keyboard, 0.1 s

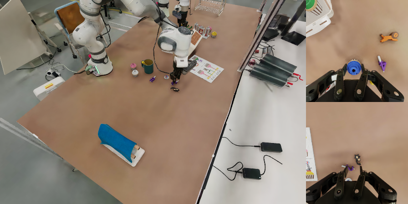R 141 770 752, -3 100 -2, -67 -4 -74, 46. L 270 827 1532, 0 100 0, -52 0 85, 52. Camera 858, -2 81 59, 100 3 0

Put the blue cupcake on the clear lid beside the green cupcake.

R> f3 s4 L> x1
